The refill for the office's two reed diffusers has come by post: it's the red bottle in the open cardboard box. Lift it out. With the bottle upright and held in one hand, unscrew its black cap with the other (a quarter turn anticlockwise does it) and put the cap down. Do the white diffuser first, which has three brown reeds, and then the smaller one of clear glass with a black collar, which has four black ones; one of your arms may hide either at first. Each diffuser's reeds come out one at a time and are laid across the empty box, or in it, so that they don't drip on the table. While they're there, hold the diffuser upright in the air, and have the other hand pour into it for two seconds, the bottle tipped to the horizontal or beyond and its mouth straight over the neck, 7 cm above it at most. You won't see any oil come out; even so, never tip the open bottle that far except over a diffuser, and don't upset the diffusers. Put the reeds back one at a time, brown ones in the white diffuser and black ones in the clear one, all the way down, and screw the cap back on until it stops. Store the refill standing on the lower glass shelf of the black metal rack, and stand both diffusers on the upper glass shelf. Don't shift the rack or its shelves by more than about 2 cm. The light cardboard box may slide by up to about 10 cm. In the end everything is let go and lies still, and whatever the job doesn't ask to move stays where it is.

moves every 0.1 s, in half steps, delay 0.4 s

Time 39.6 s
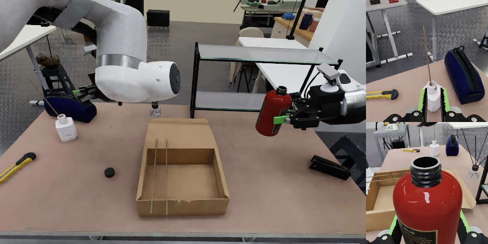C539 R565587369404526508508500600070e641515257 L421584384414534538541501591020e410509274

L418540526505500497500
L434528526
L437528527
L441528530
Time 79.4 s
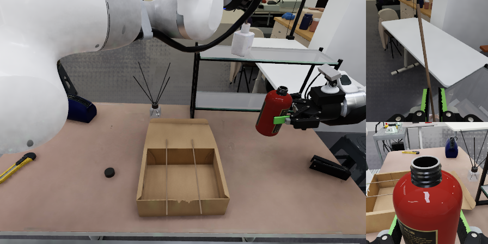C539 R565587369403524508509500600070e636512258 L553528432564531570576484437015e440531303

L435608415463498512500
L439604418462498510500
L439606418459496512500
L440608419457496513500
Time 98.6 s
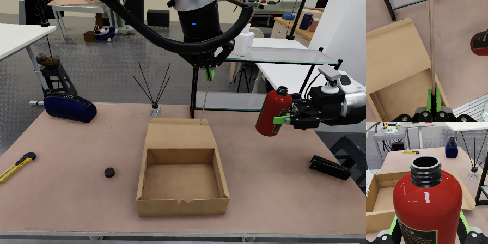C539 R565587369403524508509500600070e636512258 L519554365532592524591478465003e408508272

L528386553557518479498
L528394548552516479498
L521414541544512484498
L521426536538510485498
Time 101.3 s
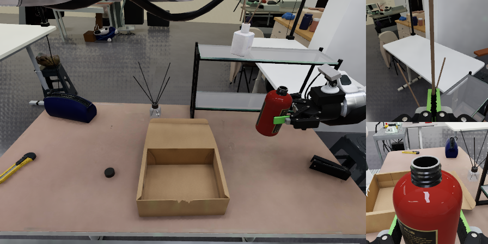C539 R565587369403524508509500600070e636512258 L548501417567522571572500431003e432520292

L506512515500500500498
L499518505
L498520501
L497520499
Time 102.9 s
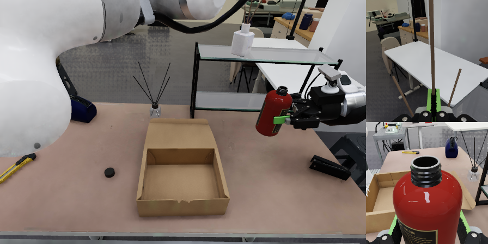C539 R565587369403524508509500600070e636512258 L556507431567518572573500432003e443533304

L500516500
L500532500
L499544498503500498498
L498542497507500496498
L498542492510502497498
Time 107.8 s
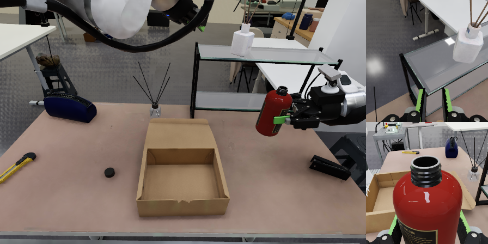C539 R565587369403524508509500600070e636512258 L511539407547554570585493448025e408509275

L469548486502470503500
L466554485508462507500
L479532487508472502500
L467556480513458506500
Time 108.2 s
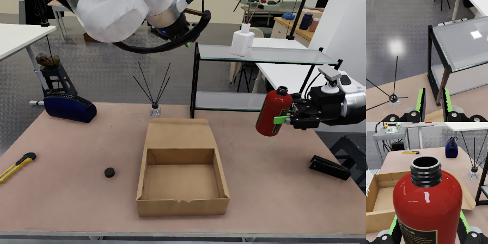C539 R565587369403524508509500600070e636512258 L501551403525561575596495472025e406508271

L466562481514452504500
L460574479517446509500
L484548484512464505500
L482528492508476502500
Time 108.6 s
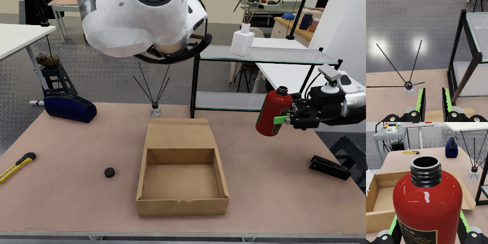C539 R565587369403524508509500600070e636512258 L494561400504559581600498497025e407508270

L494510497503490501500
L498504497
L503500498
hold
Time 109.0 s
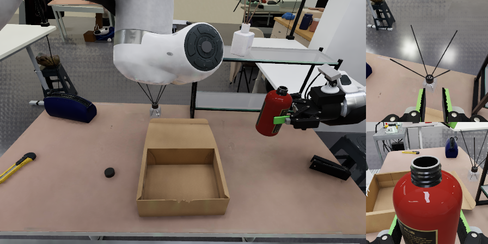C539 R565587369403524508509500600070e636512258 L488573397476551583596500528025e412509272

hold
hold
hold
hold
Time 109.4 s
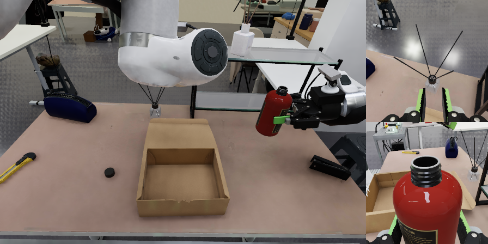C539 R565587369403524508509500600070e636512258 L487574397473550582595500531025e413509273

L500524512503506510500
L501548525504508519500
L505586545507512528500
L509598559509516536500
L504588562509514532500
L498570561507510524500
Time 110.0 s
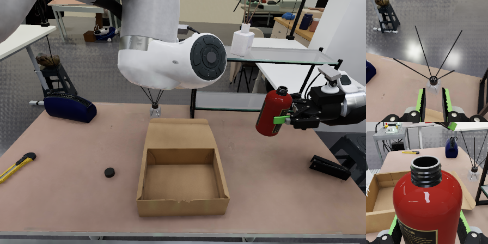C539 R565587369403524508509500600070e636512258 L487577398473548583596505529025e414510275

L492540562504506514500
L488536563502504508500
L486528564
L485524562
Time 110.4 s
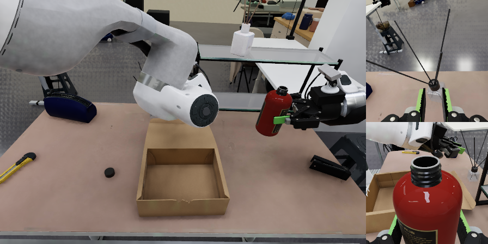C539 R565587369403524508509500600070e636512258 L487596409471538588595526520025e422514288

L490516547
L494512534
L500506516
L501502506
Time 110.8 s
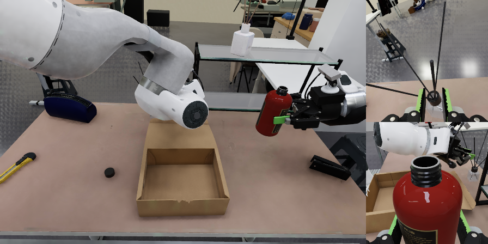C539 R565587369403524508509500600070e636512258 L484603421471535589593531518025e425519296

hold
hold
L500498500502498499500
L500498500502498496500
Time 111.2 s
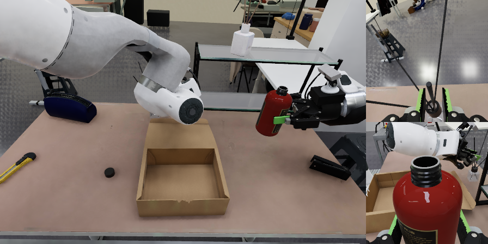C539 R565587369403524508509500600070e636512258 L482605427471535589593531518025e426521300

L500498500503498498476
L500500500502500499476
L498500501500498500479
L498500501500500500488
hold
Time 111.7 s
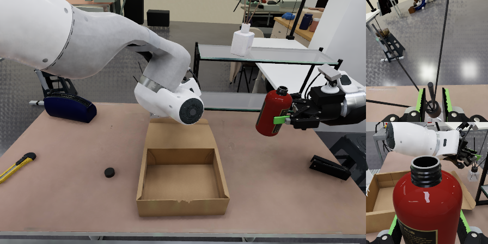C539 R565587369403524508509500600070e636512258 L482605427471535589594529519023e426521300

hold
hold
hold
hold
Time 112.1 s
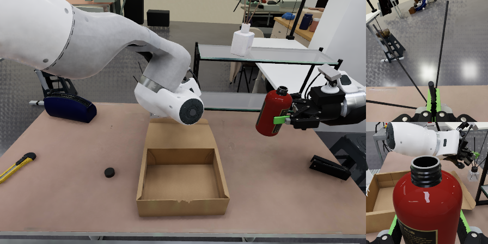C539 R565587369403524508509500600070e636512258 L482605427471534589594530519003e426521300

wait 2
L504482495498500497498
L508464493493500492498
L512444489492500493498
L512442489494498497498
L518446483
L520442479
L517430481496500498498
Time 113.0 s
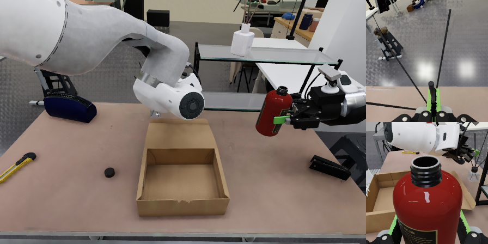C539 R565587369403524508509500600070e636512258 L483600426472537589595527518003e425520298

L512426484494500494498
L500430477475500489498
L494440462459498485498
L490466430440496484498
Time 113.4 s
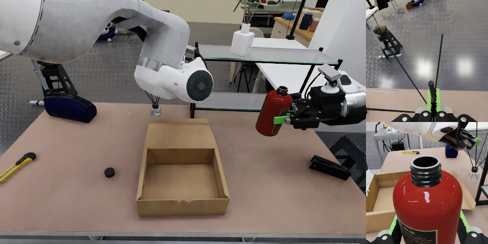C539 R565587369403524508509500600070e636512258 L487588423473539588595526518003e423517293

L492496403432496486498
L500524384426498487498
L498514393429498488498
L494522397429498488498
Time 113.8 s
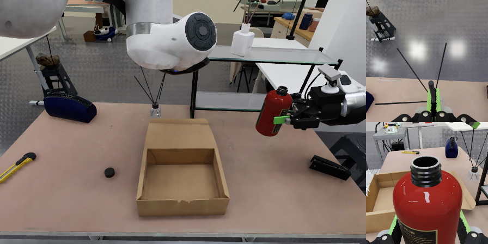C539 R565587369403524508509500600070e636512258 L487574417476558578597520515003e418513286

L497532395428498486498
L500546396429498485498
L498552397429498485498
L500564396430498487498
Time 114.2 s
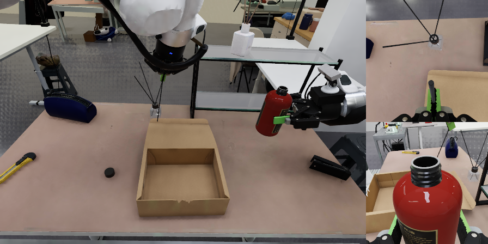C539 R565587369403524508509500600070e636512258 L485577394481590539598517508003e416511282

L500572396430498487498
L499578399432498486498
L499578399433498483498
L499574418446498487498
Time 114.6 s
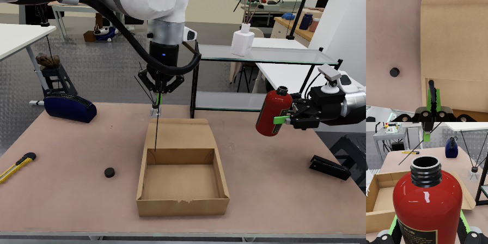C539 R565587369403524508509500600070e636512258 L484587372490599489599511504003e417513287

L501568437457498490498
L504564463476500495498
L503564482488500495498
L502552496
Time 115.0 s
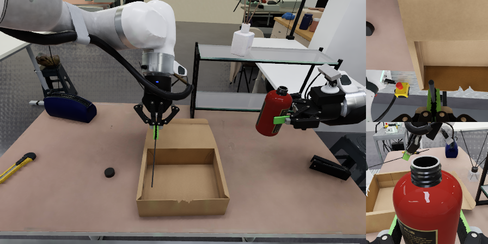C539 R565587369403524508509500600070e636512258 L483604351499582443600503503003e418517296

L502536496
L502514499
L503504501
hold
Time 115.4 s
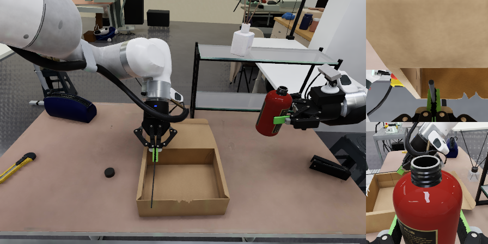C539 R565587369403524508509500600070e636512258 L483618345502573431600501503003e420520302

L502498499
hold
hold
hold
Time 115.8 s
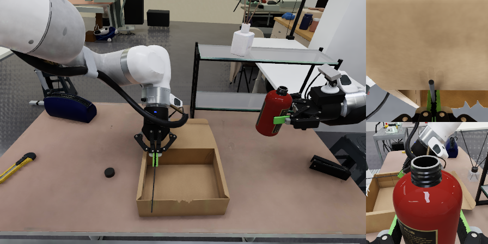C539 R565587369403524508509500600070e636512258 L483621345502573431600500504003e420521303

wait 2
L502498499498500501518
L502498499500500500518
L503500501500500500516
L500502500500500500506
hold
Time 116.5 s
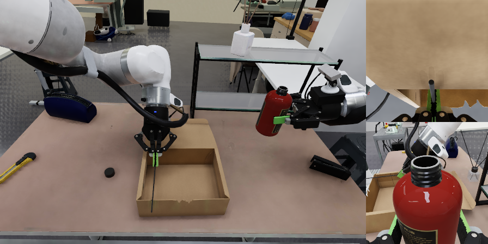C539 R565587369403524508509500600070e636512258 L483621344502572431600500503004e420521303

hold
hold
hold
hold
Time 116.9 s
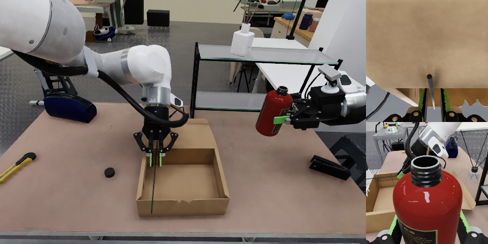C539 R565587369403524508509500600070e636512258 L484621344502572431600500503020e420521303

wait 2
L501470502
L501442502
L500416532523498508500
L502416563546496515500
L504434583563496521500
L503454586563496521500
L502472591565496520500
L500468588564496519500
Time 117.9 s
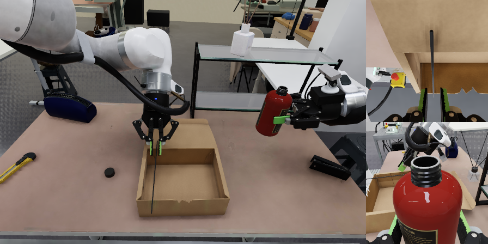C539 R565587369403524508509500600070e636512258 L484609349501579439600502505020e419519299

L501464578566496515500
L499466574567496512500
L497468571569496511500
L499466570568496509500
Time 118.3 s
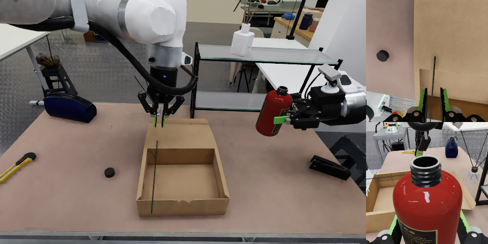C539 R565587369403524508509500600070e636512258 L485598368489598481598513512020e418514289

L500464567569496508500
L497466566570496506500
L498466564568498507500
L500466560566498506500
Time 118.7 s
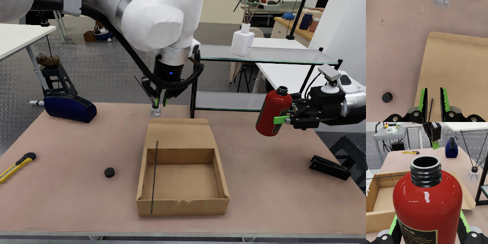C539 R565587369403524508509500600070e636512258 L485590384480594529597514522020e415511280

L500470548553498504500
L502480536538500501500
L498492517517500502500
L500496507507500500500
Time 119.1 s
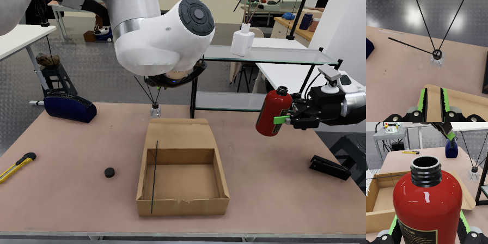C539 R565587369403524508509500600070e636512258 L485582398475568569596506529020e414510276

hold
hold
hold
hold
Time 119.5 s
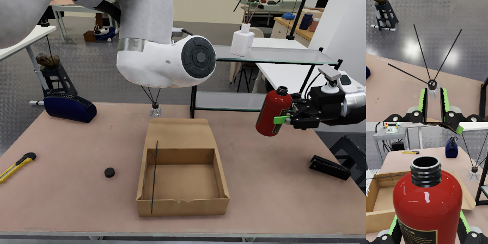C539 R565587369403524508509500600070e636512258 L485579404474550582595501530020e415510277

L482516506503490485500
L466534513504480470500
L447556524506474458500
L442562527508470449500
L446562534509474456500
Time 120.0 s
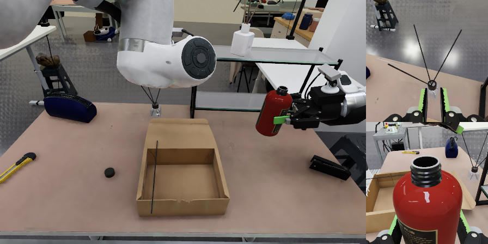C539 R565587369403524508509500600070e636512258 L484579404474550583595498532020e415510278

L455558538508480465500
L469548546506488478500
L475544549502494487500
L482536552500498493500
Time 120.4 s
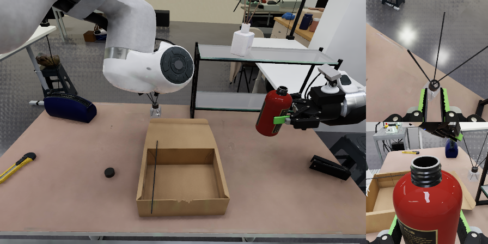C539 R565587369403524508509500600070e636512258 L473590409473555579581468549020e413510280

L484534553
L492526542
L495518531
L499506514
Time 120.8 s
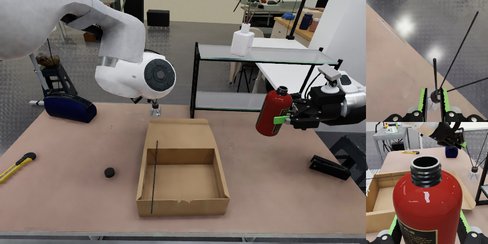C539 R565587369403524508509500600070e636512258 L466600418474556579571456555020e414512286

L499502505
hold
hold
L503498501
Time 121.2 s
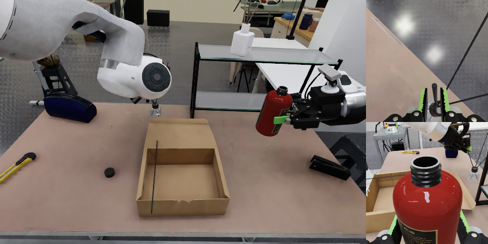C539 R565587369403524508509500600070e636512258 L464605425475556579571455555020e416515293

L504498500
L503498501500500500480
L502500499500500500480
L500500500500500500484
L500500500500500500493
hold
